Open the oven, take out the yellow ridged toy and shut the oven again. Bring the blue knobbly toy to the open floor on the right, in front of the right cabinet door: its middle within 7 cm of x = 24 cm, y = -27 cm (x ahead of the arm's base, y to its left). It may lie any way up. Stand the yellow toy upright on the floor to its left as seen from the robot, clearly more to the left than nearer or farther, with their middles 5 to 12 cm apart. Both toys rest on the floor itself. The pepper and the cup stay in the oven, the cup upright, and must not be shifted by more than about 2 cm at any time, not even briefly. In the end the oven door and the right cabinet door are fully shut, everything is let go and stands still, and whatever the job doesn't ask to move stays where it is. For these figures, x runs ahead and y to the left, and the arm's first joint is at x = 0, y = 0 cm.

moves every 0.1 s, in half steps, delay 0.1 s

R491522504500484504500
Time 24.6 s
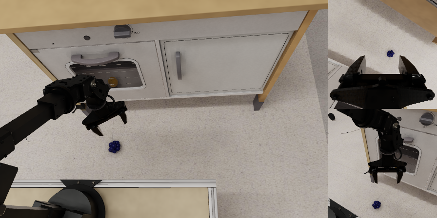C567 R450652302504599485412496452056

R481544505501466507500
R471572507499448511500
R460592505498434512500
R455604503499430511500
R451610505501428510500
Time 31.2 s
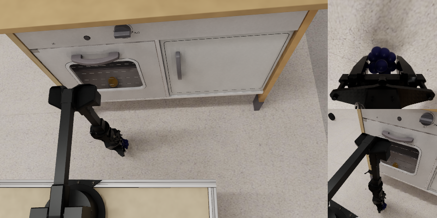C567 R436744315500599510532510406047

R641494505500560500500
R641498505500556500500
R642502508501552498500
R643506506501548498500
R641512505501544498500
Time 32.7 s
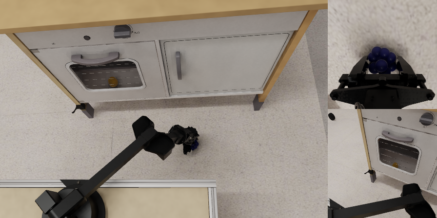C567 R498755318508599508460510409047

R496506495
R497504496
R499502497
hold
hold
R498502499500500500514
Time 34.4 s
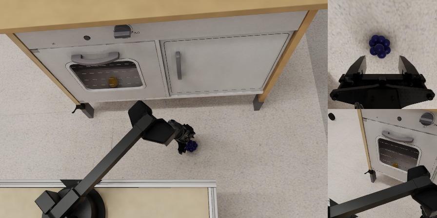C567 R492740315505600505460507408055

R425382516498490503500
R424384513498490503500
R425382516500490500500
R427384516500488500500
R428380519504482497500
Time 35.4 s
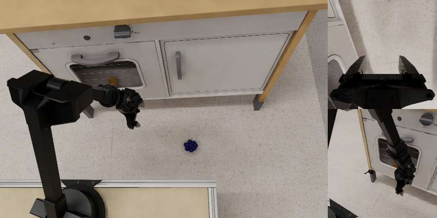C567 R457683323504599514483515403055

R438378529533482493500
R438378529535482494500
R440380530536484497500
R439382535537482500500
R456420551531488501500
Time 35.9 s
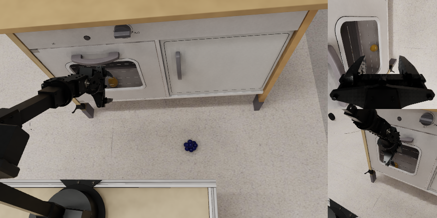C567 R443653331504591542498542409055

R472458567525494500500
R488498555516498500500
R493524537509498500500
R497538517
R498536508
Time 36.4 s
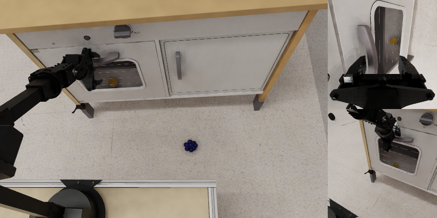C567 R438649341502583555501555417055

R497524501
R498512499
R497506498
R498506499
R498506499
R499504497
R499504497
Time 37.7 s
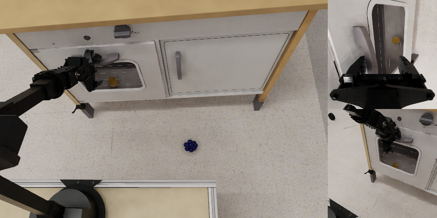C567 R437651342502582557491557418056

R473498442490532517500
R470494440489534517500
R460494436487538511500
R454496435484540507500
R445498438485542498500
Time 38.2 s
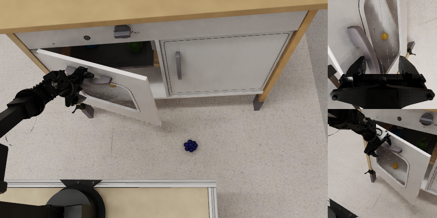C567 R430650328507587548453546424056

R441498442489544491500
R432500449494542483500
R429502456495544476500
R426504468497542480500
R427506471501542487500
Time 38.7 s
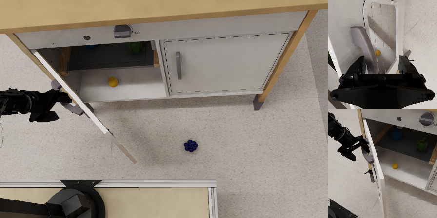C567 R416651315535589530429546447056

R427504480500540496500
R430504486498538499500
R438502493502536501500
R445502497502532501500
R454500500501524503500
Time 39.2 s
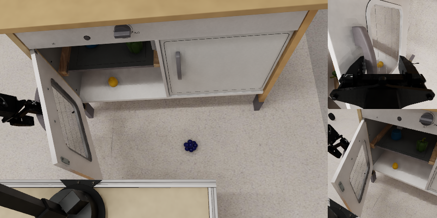C567 R401652310549586513417551476056

R462500502501518503500
R478498502502512501500
R490498501
R496498500
R496496503
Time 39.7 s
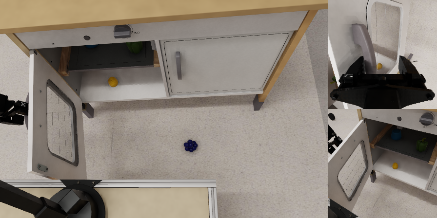C567 R395652311549587508415550484056

R496496503
hold
hold
hold
hold
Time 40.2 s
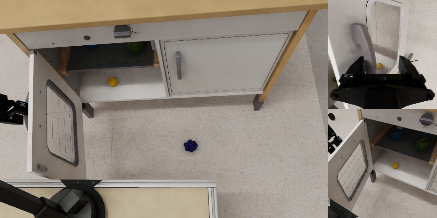C567 R395652311549587508415550485056

hold
R494470499495502509500
R489440499491502516500
R504422505485490535500
R521414512482478554500
R556420519491478561500
R577432522502480563500
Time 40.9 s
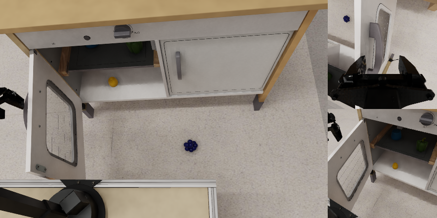C567 R394637311522598499407521470056

R612464521513506539500
R636490523520534518500
R631528527525540509500
R617552537529540505500
R575588542530526503500
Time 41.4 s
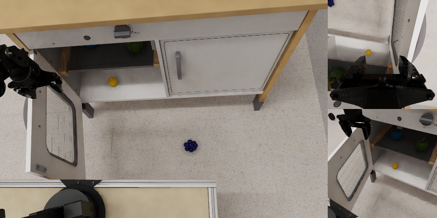C567 R419633319496599517402499483056

R540610547535514503500
R520628543530504500500
R515632543530504500500
R514630540530504500500
R515632538527504501500
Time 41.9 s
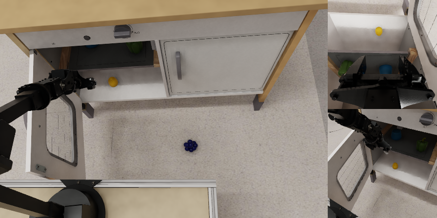C567 R427657335495585553400498493056

R514632537521502500500
R512626536519502499500
R509614542517502498500
R506612538510500499500
R505606540508500498500
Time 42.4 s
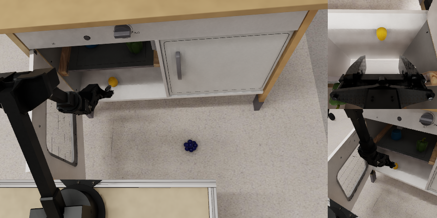C567 R428687346496572569400498496056

R505602540507500499500
R505592532505498498500
R504582530
R506544515
R506518501
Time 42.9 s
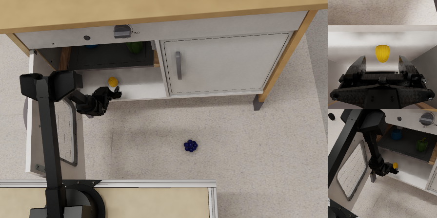C567 R428708356496567574400498497056

R505504496
R505502498
R506502497
R505502498
R504502497
R504502497
hold
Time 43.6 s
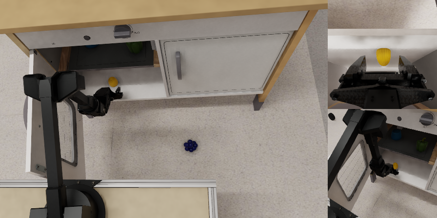C567 R428709356496567574400499496056

hold
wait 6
R496514523
R493528546
R493526553
R494524547
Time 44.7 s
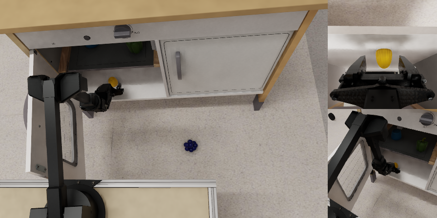C567 R428712362496567574400499496056

R496518541
R495512538
R496508520
R496504507
R498504499500500500494
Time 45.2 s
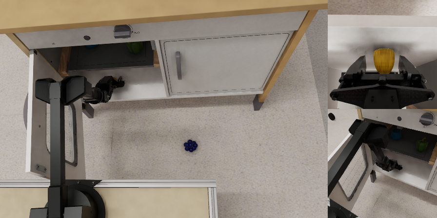C567 R428715371496567574400499496056

R499500502502500501494
R499500502502500501487
R497502501500502500487
R498500499500502500487
R499498502502500501487
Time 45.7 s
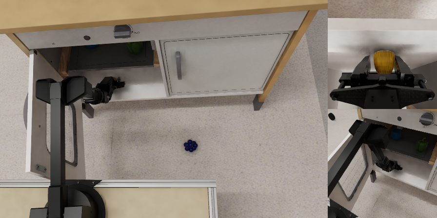C567 R428715370497567574400499496039

R497498501500500500487
R500500500500500500487
R500500500500500500494
R498500499500500500494
R499484490500500500494
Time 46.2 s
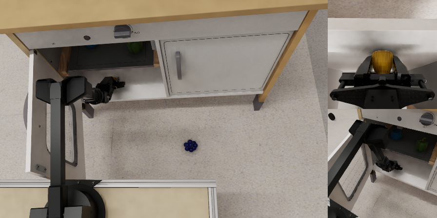C567 R428715370497567574400499496033

R500472479500500500504
R501466473
R501462478
R502476485
R500488496
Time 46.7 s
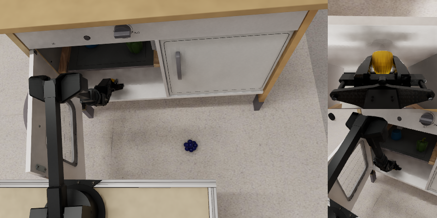C567 R428710366497567574400500496033

R498496499
hold
hold
R500496500
hold
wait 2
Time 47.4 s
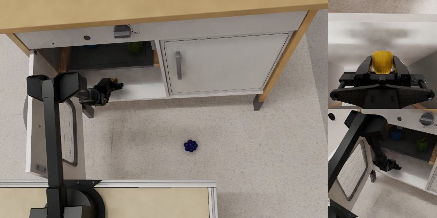C567 R428709365497567574400500496033

hold
R516498472500504500500
R530496446502506501500
R546498418497510501500
R561500406497516501500
R575518414497524501500
R583542420497528501500
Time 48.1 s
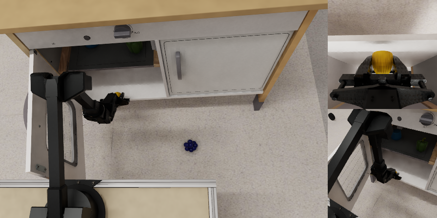C567 R437708349503566575400500504033

R592566434497530501500
R596592434495534502500
R597596444497536501500
R596592451499534502500
R593594449496534503500
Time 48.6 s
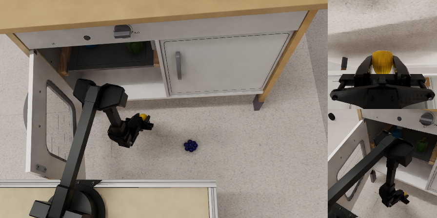C567 R459725335522566571404500529033

R588592453497534501500
R564594460499526502500
R544594467499518502500
R523580476496510503500
R511562483496506503500
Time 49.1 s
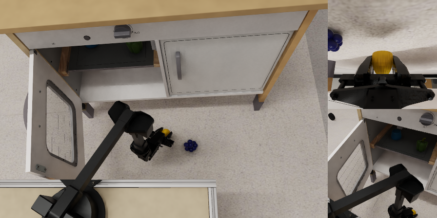C567 R475745327537565566413500548033

R507544492
R504534493
R501520494
R499512493
R500506496
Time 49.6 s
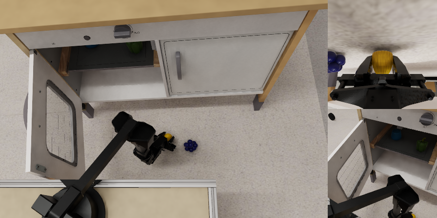C567 R476753326538566565413500550033

R502506497
R502506497
R500506496
R502504497
hold
hold
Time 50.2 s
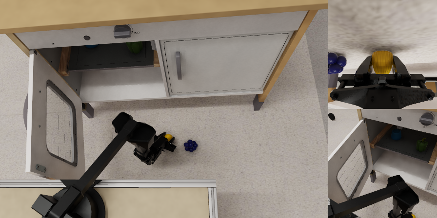C567 R477754326538566565414500550033

hold
hold
R498500499500500500523
R500500500500500500523
R500500500500500500515
hold
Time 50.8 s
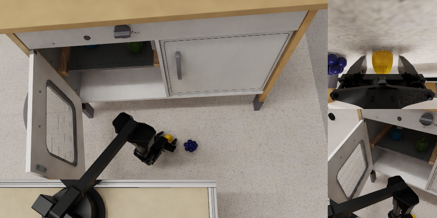C567 R477754326538567565414500550054

hold
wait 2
R492478489
R486458476
R481438469
R482424474497500501500
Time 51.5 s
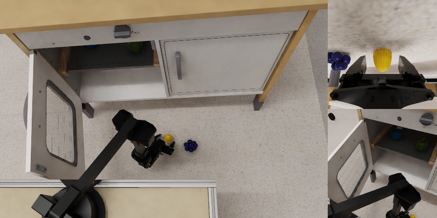C567 R474750321537568564414500550055

R481400480489498508500
R476382486480494512500
R478368495478492511500
R473366494478492511500
R472366493478492511500
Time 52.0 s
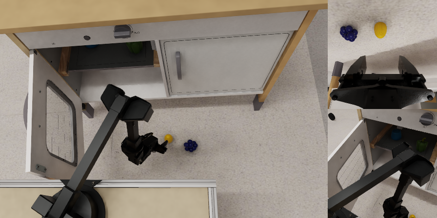C567 R469724315530579554413500549055

R470364492478490511500
R466364495479488509500
R463366493482486508500
R456366494484482507494
R449370492485480506494
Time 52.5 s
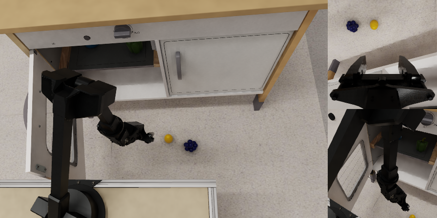C567 R460693312516592536409500541054

R444374494486476504487
R439378491489474503487
R436380492490470501487
R432380490490468501487
R431382492492466502487
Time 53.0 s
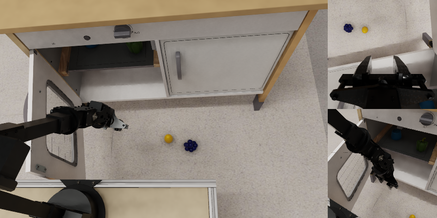C567 R445664307504598520402500521034

R432380494493464501487
R429384492493460501487
R424388488493458501488
R408412472496448500492
R394434457497436501500
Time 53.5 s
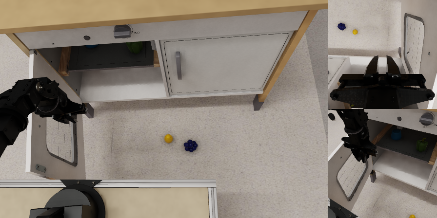C567 R428637302499600507401500489011

R387468440499426502500
R387488435503422502500
R402524438502432501500
R420552446499444502500
R459570466498468499500
